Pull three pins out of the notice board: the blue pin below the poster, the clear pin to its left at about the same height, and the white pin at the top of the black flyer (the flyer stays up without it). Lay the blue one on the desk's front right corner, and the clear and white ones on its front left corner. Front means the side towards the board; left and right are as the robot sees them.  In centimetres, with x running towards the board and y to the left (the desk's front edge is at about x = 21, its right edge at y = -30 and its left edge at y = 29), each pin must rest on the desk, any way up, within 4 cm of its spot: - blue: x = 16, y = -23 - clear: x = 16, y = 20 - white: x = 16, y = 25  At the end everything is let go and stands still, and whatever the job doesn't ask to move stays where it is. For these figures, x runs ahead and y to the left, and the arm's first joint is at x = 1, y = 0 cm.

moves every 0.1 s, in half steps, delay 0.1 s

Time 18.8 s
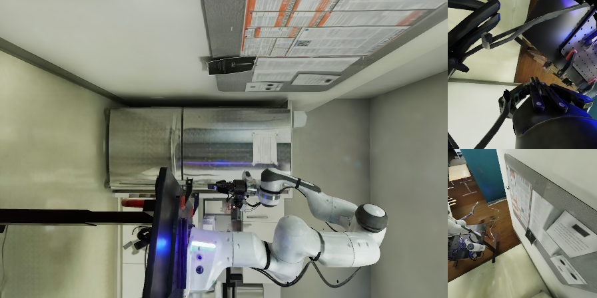C679 R730525103483598513403481517007e668370095

R425522420498494499492
R426528423498494499492
R428532427498492499492
R433534434499492502492
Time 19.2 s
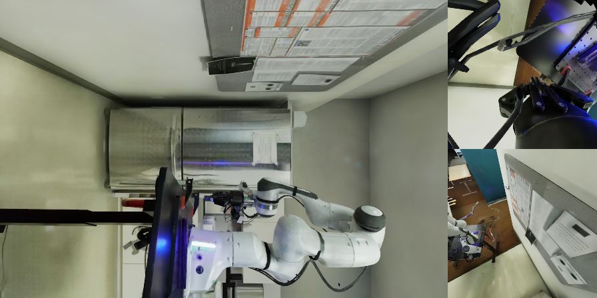C679 R724528092484598511403482517007e668370093

R445528454499494502492
R452532464499492502492
R457534474499492502492
R459536478500490503492
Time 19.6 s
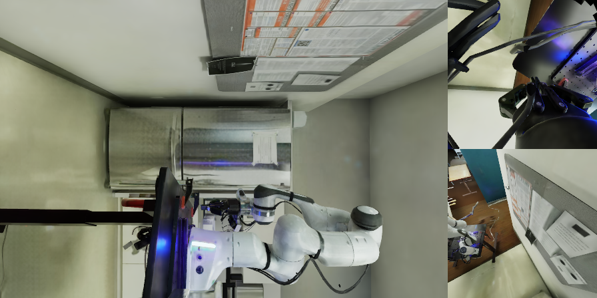C679 R720532085484598510403482517007e670370091

R461534479500490503492
R462528483502492501492
R469526488502492501492
R469524494502494501492
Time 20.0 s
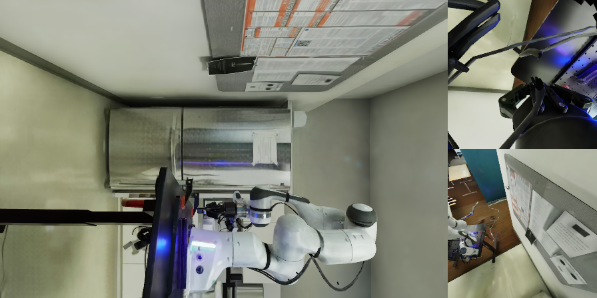C679 R718536081483598509403482515007e675372090

R471524498
R473524499
R474524500
R476518501
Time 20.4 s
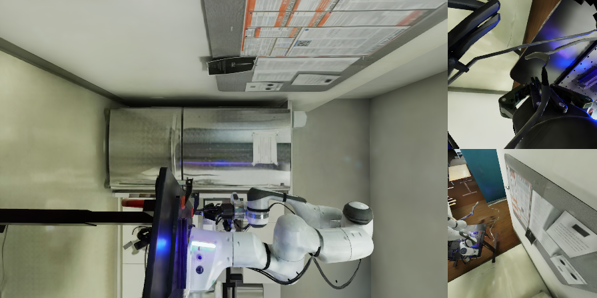C679 R716539080483598508403482515007e678373090

R479512504
R481508505
R482504506
R485502506
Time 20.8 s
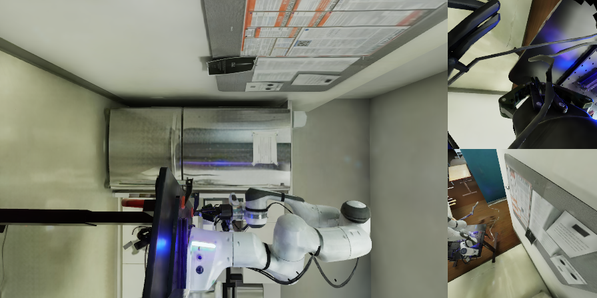C679 R715541080483598508403482514007e680374090

R486502504
R489500504
R493498502
R496498502
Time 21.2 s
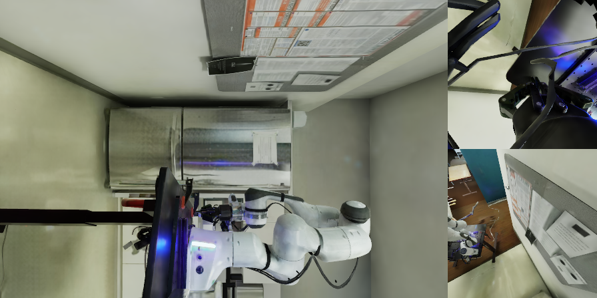C679 R714541080482598509403481513007e680374089

hold
hold
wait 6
R500498500500500500514
R499498502500500500508
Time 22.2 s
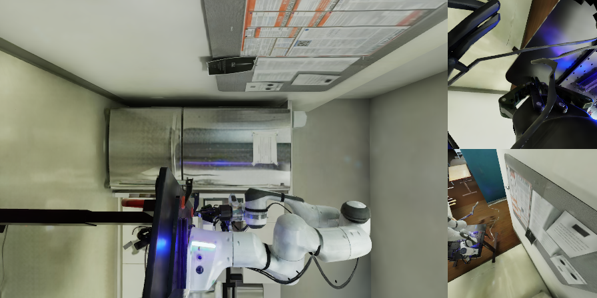C679 R714541080483598509403482513007e680374089

R499498502500500500508
hold
hold
hold
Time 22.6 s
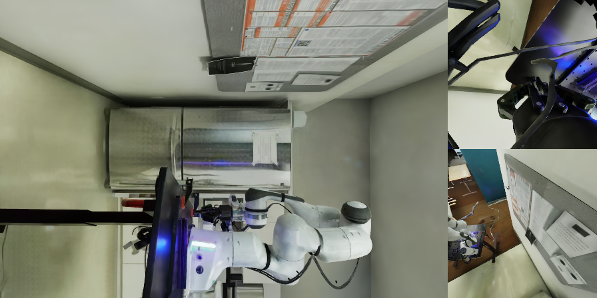C679 R714541081483598509402482513015e679374090

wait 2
R508462516502504501510
R515422532502506501510
R519412556503508502507
R523412574503506502500
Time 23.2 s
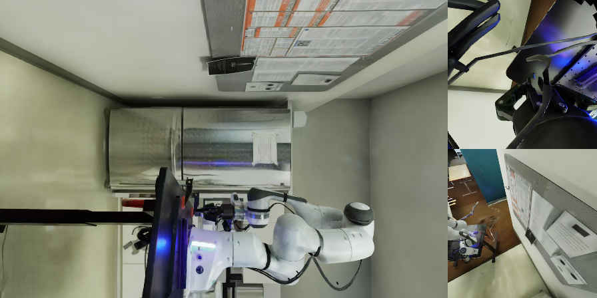C679 R715537083483598510403481514026e675372090

R518426581503504502500
R516442586
R515454591
R515462591502504504500
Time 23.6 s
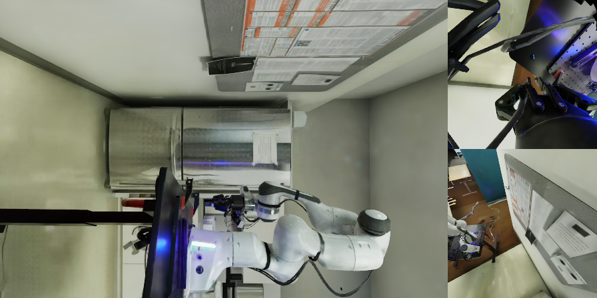C679 R719526094483598512403482514026e662368093

R519466595503504505500
R525468594503504505500
R529470592502504507500
R531472596501504506500
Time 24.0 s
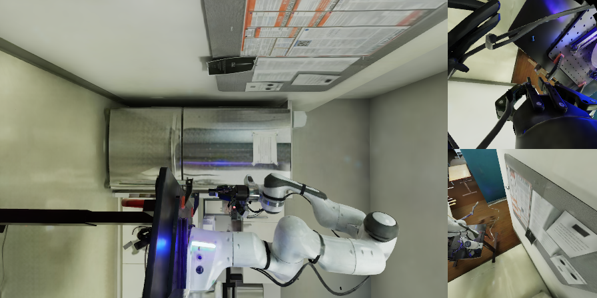C679 R721521107483598513403482514026e658368095

R531474599501506506500
R531474599501506506500
R531476599501506506500
R531478599501506506500
